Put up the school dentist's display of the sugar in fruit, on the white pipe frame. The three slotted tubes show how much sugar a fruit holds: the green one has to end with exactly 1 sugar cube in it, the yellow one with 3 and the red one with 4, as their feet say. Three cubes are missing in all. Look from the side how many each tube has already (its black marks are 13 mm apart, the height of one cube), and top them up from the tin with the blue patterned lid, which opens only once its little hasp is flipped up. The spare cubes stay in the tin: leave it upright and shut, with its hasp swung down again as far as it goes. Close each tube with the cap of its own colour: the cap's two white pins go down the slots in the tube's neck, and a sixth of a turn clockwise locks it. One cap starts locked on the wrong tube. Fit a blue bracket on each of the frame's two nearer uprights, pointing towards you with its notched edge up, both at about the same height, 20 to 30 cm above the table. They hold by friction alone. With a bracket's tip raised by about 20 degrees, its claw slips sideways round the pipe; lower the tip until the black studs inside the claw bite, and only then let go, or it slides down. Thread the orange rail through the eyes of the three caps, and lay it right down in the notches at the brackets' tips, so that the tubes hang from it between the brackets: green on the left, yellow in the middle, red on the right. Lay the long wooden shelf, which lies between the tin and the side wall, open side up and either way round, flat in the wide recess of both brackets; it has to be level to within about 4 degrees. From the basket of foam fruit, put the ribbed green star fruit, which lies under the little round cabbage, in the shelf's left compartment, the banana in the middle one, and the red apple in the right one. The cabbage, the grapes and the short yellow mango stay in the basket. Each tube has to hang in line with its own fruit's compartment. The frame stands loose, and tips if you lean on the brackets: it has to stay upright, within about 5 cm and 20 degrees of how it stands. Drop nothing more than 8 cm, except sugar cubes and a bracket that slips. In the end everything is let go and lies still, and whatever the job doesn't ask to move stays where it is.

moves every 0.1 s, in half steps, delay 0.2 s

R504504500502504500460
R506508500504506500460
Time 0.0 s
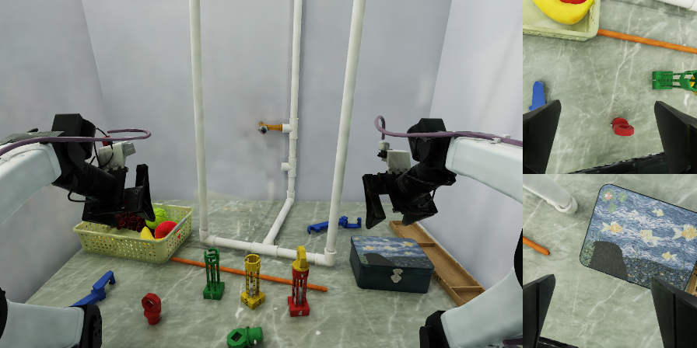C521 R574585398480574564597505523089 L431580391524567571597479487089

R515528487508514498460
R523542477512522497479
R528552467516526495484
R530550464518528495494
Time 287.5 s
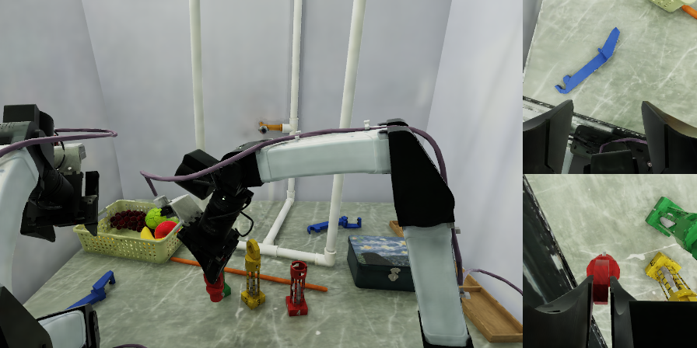C521 R478597365459590513533502594011 L414577371480572567596501527064

R562448499502500510490 L521518513524470499500
R564450501502500510490 L523520515524470497500
R582454502502500508490 L551528514526486497500
R568458501502500508490 L535524510520486497500
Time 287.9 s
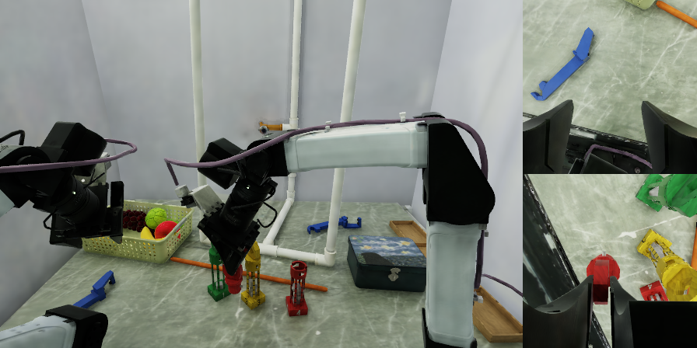C521 R487592366458590514534501594011 L425581372485566574598499522064

R566456505502500508490 L527528511518482499500
R566458507502500508490 L531530513518486501500
R581462512 L556536507518502503500
R566468507 L538530506514500503500
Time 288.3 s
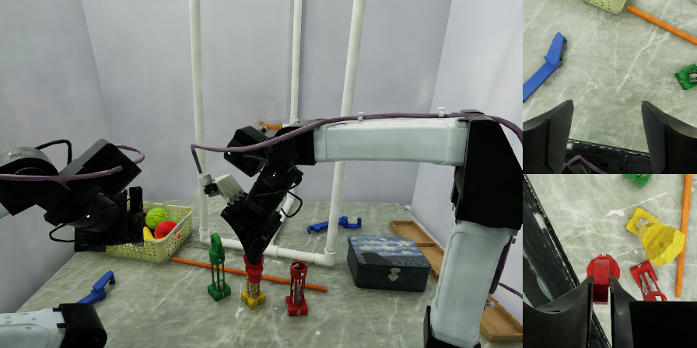C521 R497587368457589516536501593011 L434583372490562578598494517064

R561466509502500508490 L536526508518496501500
R559468511504500508490 L543526510522500499500
R569470519502502506490 L562530507526508501500
R565472521504504508490 L574534506528512501500
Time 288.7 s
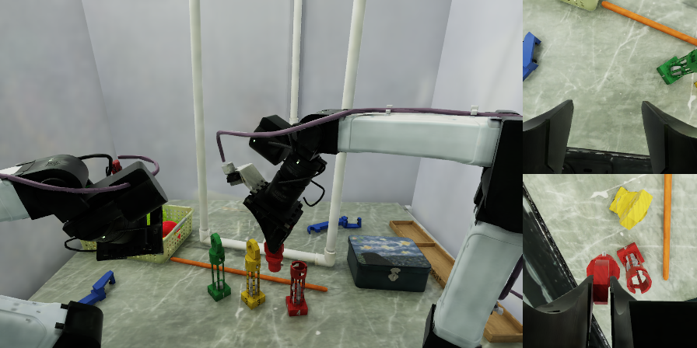C521 R508583371457589517538501593011 L445587371498558582599492508064

R555476517504504508490 L580528508532510494500
R545484514504504508490 L582526508534510490500
R532490506502502508490 L582524508533510488500
R522496503502502508490 L584524506533510486500
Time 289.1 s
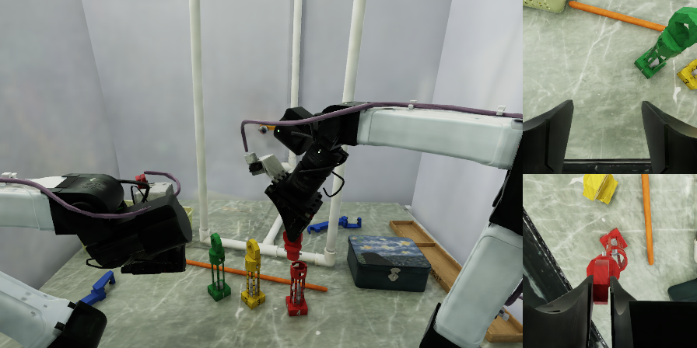C521 R517580377457588521543499590011 L458594370506551586600494496064

R514496497502500508490 L586522504531510486500
R506494494502500508490 L562512507527506489500
R502490494504500508490 L562512505525506489500
R500488494504500510490 L564516503526506491500
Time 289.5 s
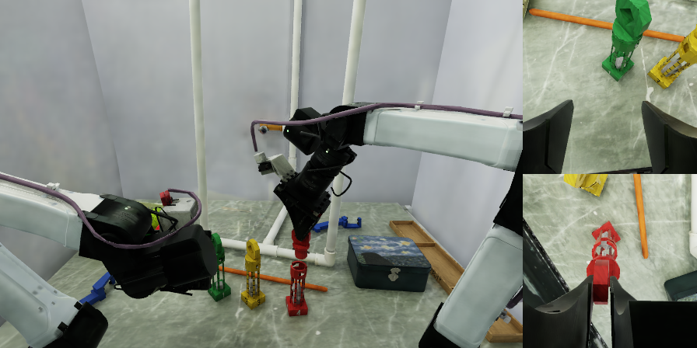C521 R520581378458589521544500590011 L471599369514543589599492488064

R500488494504500510490 L576520498528510493500
R500488494504500510490 L556516501526506497500
R496486498504500508490 L558516501526506495500
R494490502504500508490 L562512501526506493500
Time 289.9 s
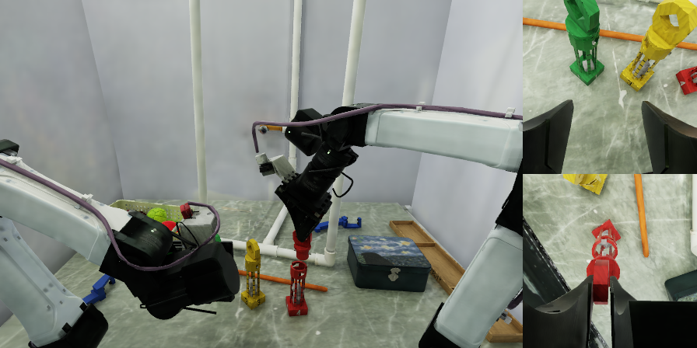C521 R521581377458588521544500590011 L481602368520537591598490483064

R492496504 L576518498526508493500
R494500504 L554514499522504495500
L554512499522504495500
L558510499524504495500
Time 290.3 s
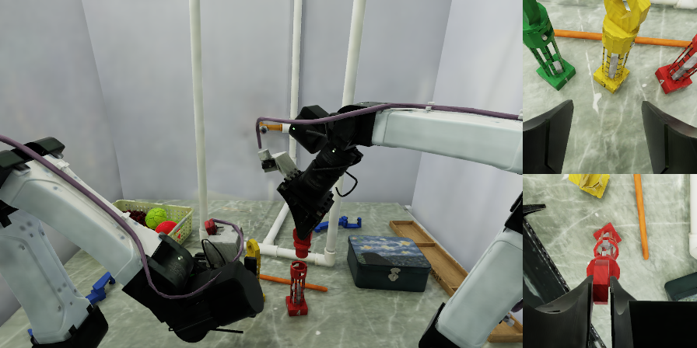C521 R520580377455586522544500590011 L493608367526530592597491476064

L566520499526506499500
L572526498526508499500
L572516498526506493500
L564506499523506489500
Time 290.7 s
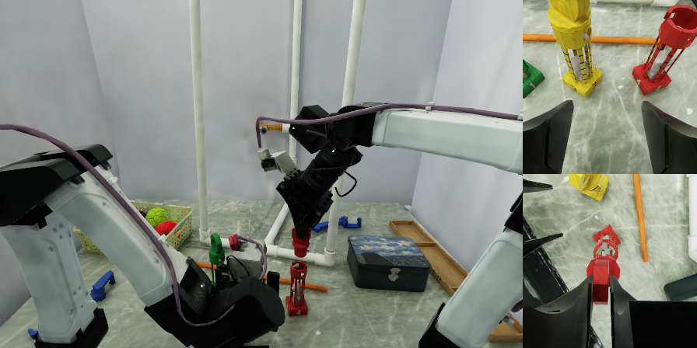C521 R520580377454586523544499590011 L504613367530524592595495470064

L544494498517502489500
L534488500515502489500
L528488503513500489500
L526496503514500493500
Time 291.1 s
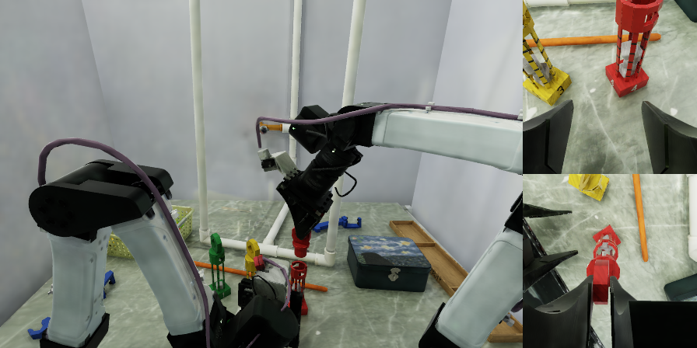C521 R520580377454586523544499590011 L513617367535517592594497465064

L522498503512500495500
L518490503510500494500
L512490503508498494500
L506496504506498496500
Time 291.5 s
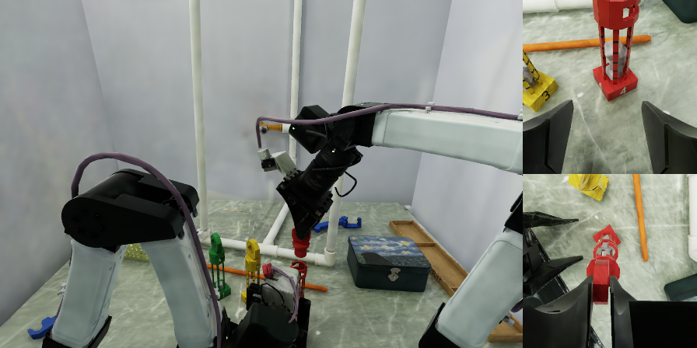C521 R520580377454586523544499590011 L516620367537512592593500463064

L502504504504498500500
L498508504
L498506502
hold
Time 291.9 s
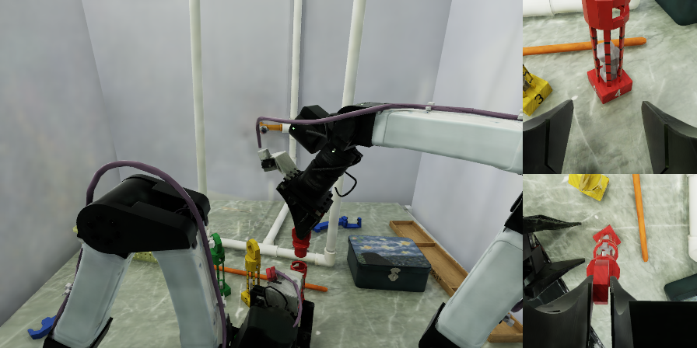C521 R520580377454586523544499590011 L517621367537511592593501462064

L498498502
L498494502
L498496502
L498496502
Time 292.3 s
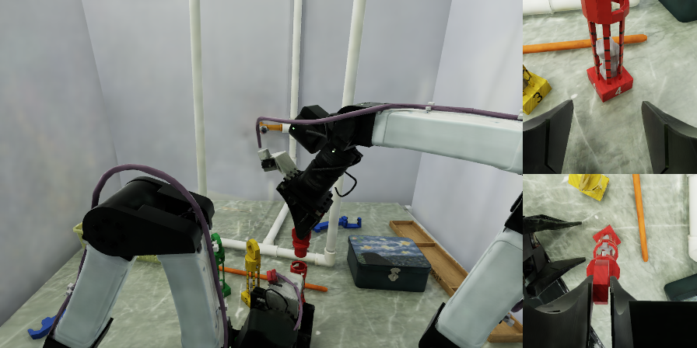C521 R520580377454586523544499590011 L517621367538510592593501462064

L496498502
L496500502
L496500502
L496502502
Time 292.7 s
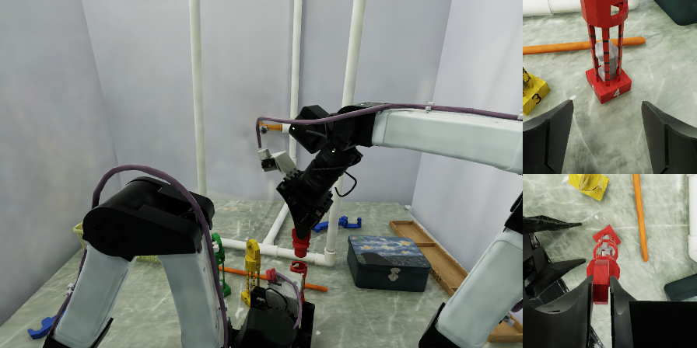C521 R520580377454586523544499590011 L518621367538510592593500462064

L496500502
hold
hold
hold
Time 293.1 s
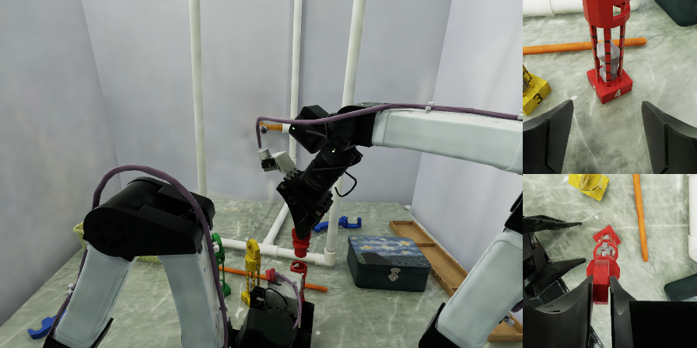C521 R520580377454586523544499590011 L517621367537509592593500463064

hold
R502504498502498500490 L500500504
R502510500504496502490 L502500508502498502500
R504520500508492506490 L507500518
R500522504513488511490 L513500523502496500500
R494520508515486513490 L517498527502494498500
R487512513515488513490 L523498525502494498500
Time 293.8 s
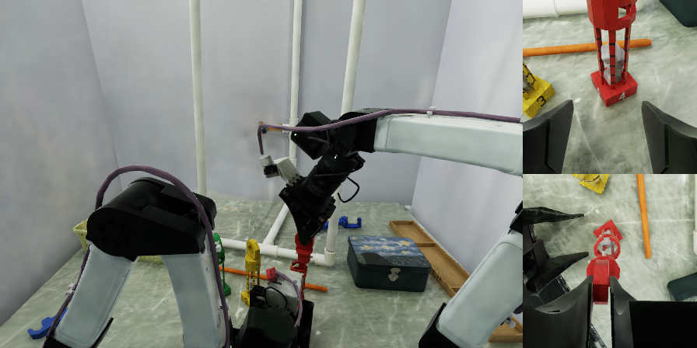C521 R523584376455587522543500590011 L517621370534509593594502465064

R481506515513490511490 L523498525
R479502515510492509490 L521498525502496498500
R481496515508492508490 L519498525502496498500
R485496513506494506490 L521498523502496498500
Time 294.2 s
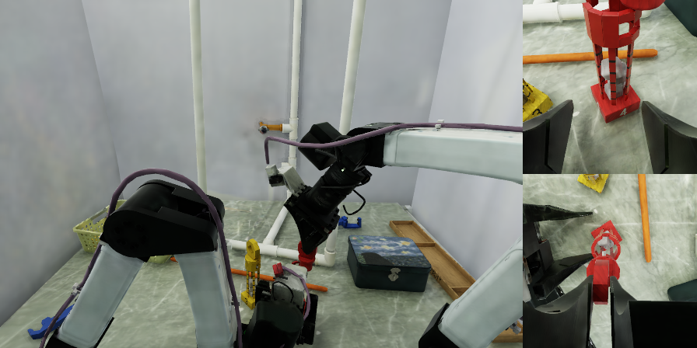C521 R523587376452585523541498591011 L519621375530508595595502470064

R487496511506494504490 L519498515
R488496509504494504490 L517498513
R488498509504494504490 L515498511502500498500
R488498509504494504490 L517498513
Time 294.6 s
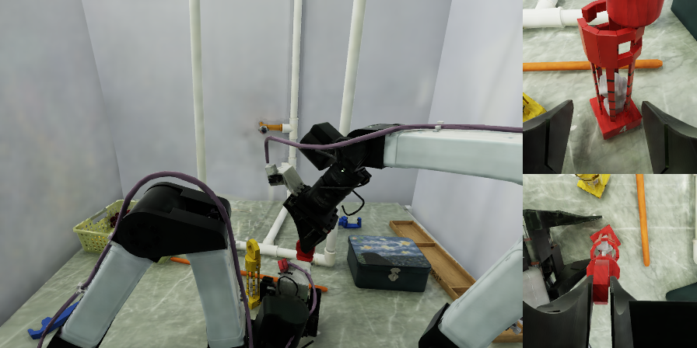C521 R522587376451584524541498591011 L520621378527507596596502473064

R490498506504496504490 L517498511500500496500
R492500504 L517496511
R496502502 L516496509500500496500
L516500505
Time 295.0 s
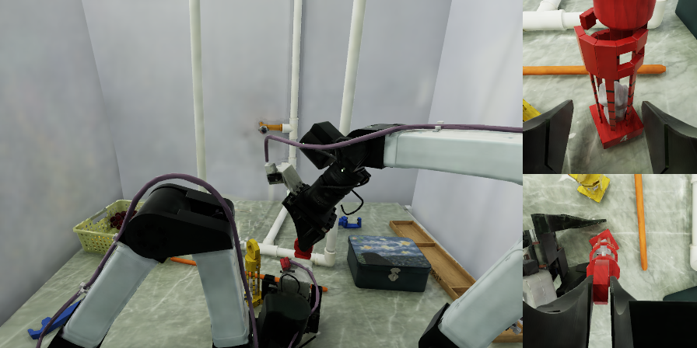C521 R521586377449582524539497592011 L521621381525506597597502475064

L512502501
L510502500
L508500498
L508500498
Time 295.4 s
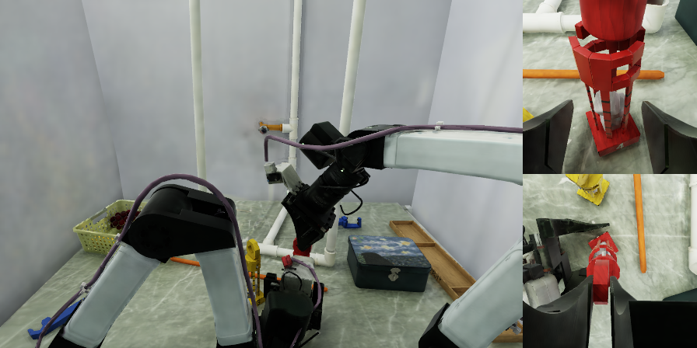C521 R521586377448582525538496592011 L522621381524506597597501476064

L508500498
L508500498
L508500498
L506502498
L504502498
L504502498
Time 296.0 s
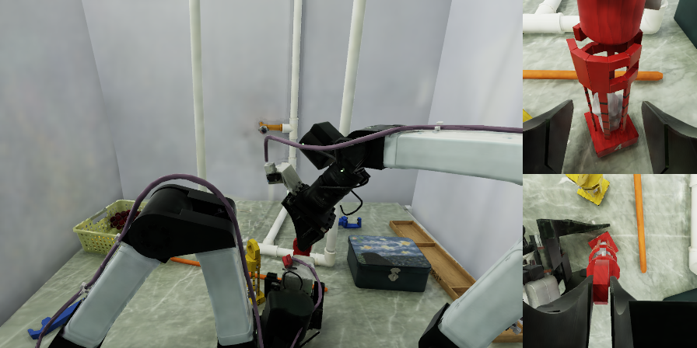C521 R521586377448582525538497592011 L522621381524506597597501476064

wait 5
R498500500500502498490
R496500500500504498490
hold
hold
R500496502
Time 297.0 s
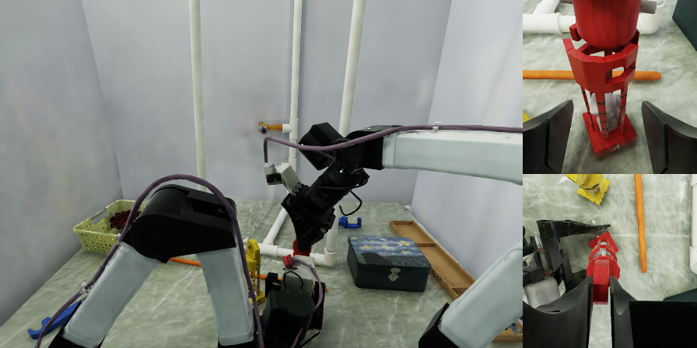C521 R521587377449583524539497592011 L523621381525506597597501475064

R500496502
R500496502
R500496502
R500496502
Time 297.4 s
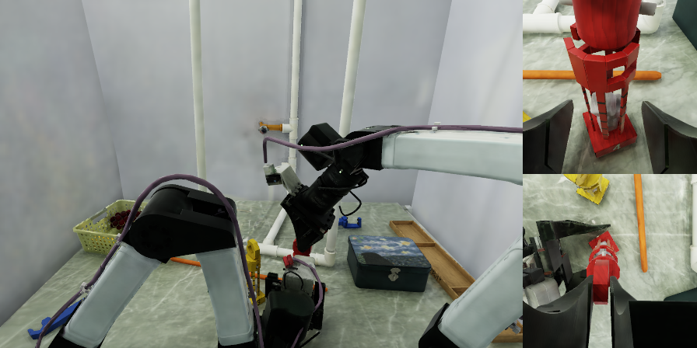C521 R521587377450583525540497592011 L523621381524506597597501475064

R498496500
R498496500
R498496500
R498496502
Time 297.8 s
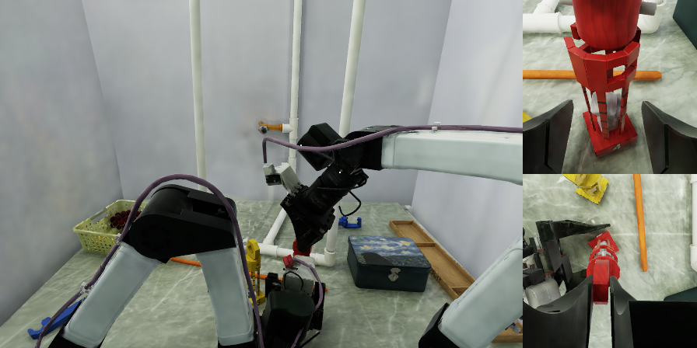C521 R521587377450583525540497592011 L523621381524506597597501475064

R498496502
R498496502
R500496502
R500496502
R500496502
R500496502
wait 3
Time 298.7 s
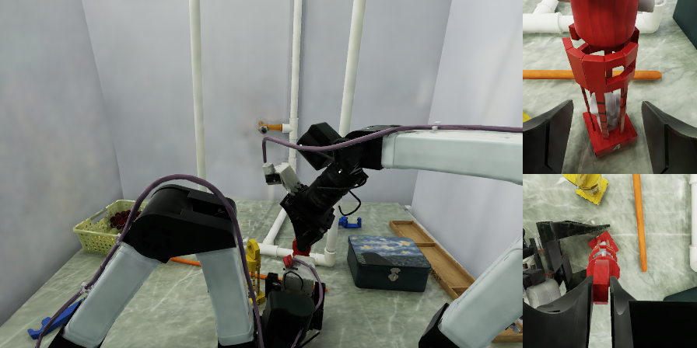C521 R521587377450583525540496592011 L523621381524506597597501475064

hold
R498500498
R496500498500498500490
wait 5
R496502496
R496500496498496500490
R496500496
hold
hold
hold
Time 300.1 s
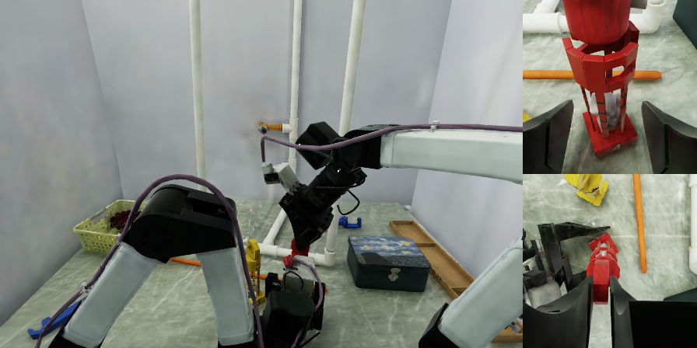C521 R520587377450583525540496592011 L523621381524506597597501475064

hold
hold
hold
hold
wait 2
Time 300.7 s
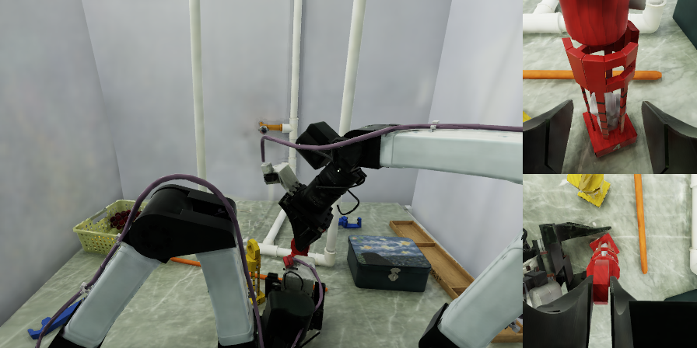C521 R520587377449583524539497592011 L523621381524506597597501475064

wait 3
R504500500502500506490
R506500500505500512490
R510500500507500518490
R512502499507500524490
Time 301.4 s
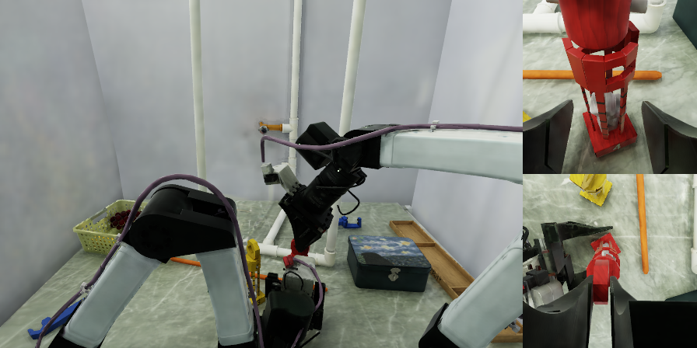C521 R520587376448582523538497593011 L523621381524506597597501475064

R508504504505500520490
R498510506503498512490
R492516506
R492522506498498500490
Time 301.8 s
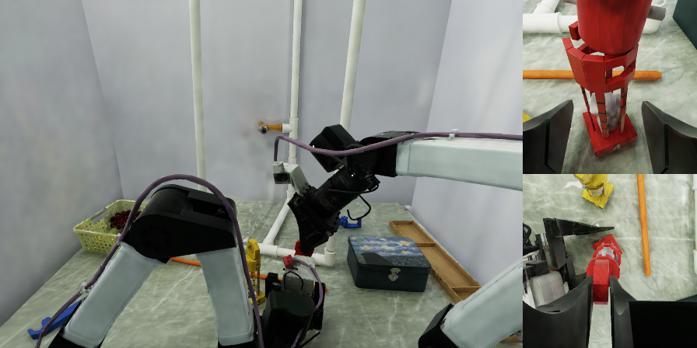C521 R522587376442578525538499592011 L523621381524506597597501475064

R496528506
R496530506494500496490
R498530504494502496490
R498530504494502496490
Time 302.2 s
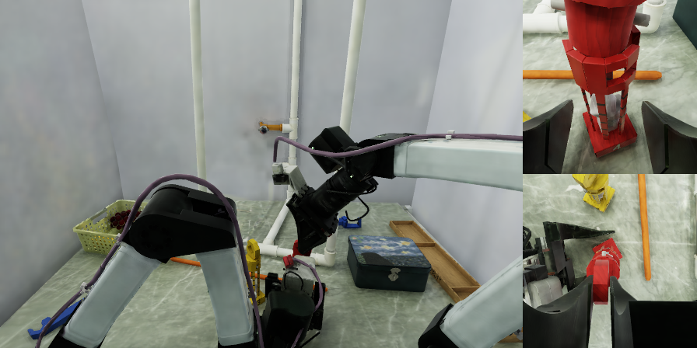C521 R521588377442578524537500593011 L523621381524506597597501475064

R500530504494502496490
R500530504494502496490
R500528504494502496490
R500528504496502496490
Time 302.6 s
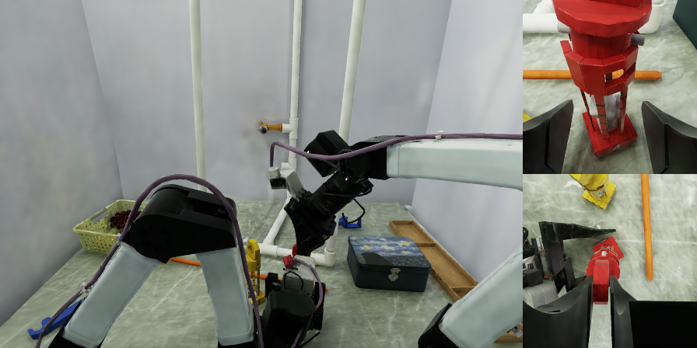C521 R521590377444580522537501593011 L523621381524506597597501475064

R500526500494502496490
R500500500500500500490
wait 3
R498502502498500496490
R496502502498500492490
R494502502495500486490
R496502502495502482490
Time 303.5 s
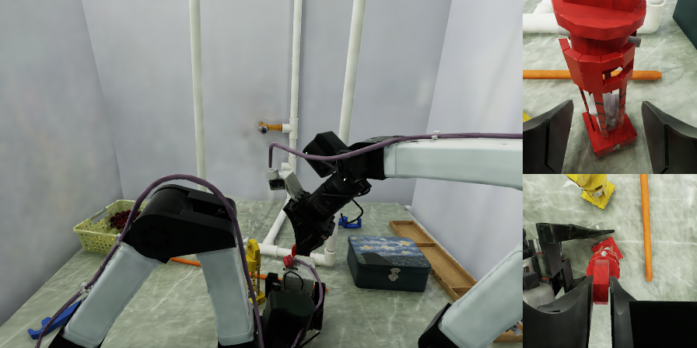C521 R520591378444580521537501593011 L523621381524506597597501475064

R498506502495502480490
R502508504495504482490
R506512504495504484490
R508516502495506488490
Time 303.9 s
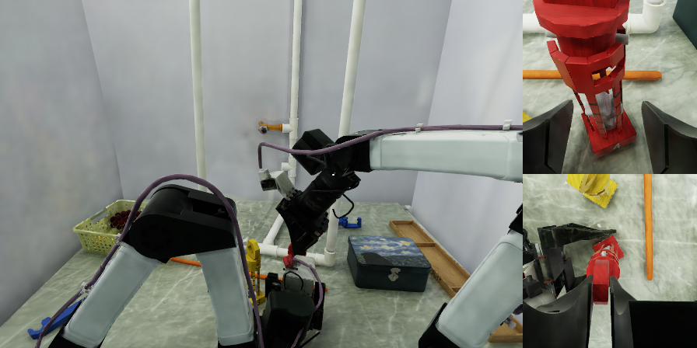C521 R518591378450585517535502593011 L523621381524506597597501475064

R508516500498504490490
R506516500498504492490
R504516502498504492490
R504516502498504492490
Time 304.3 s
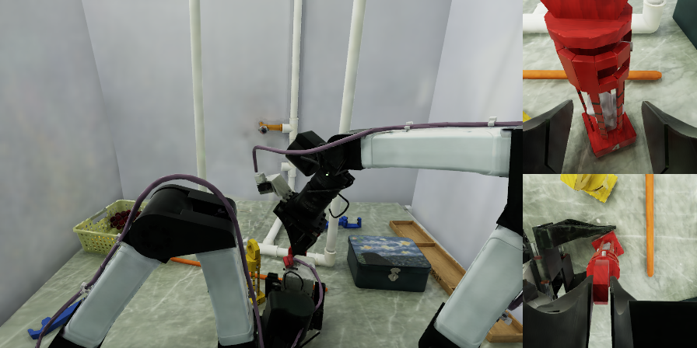C521 R519592378453587516536503593011 L523621381524506597597501475064

R504512502500504492490
R504508500500504494490
R504508500500504494490
R506508500500504496490
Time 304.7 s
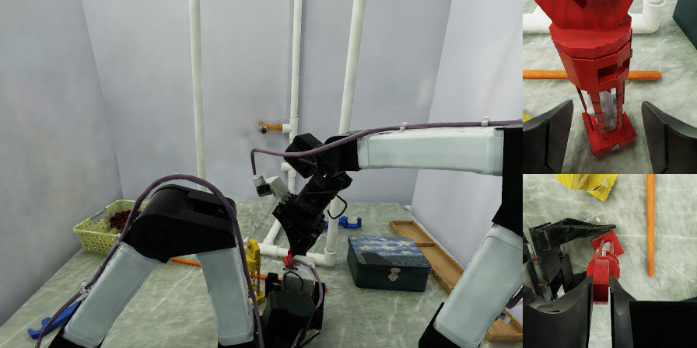C521 R518593378454588515536503593011 L523621381524506597597501475064

R506508500500504496490
R506508500
R504508500
R504508498
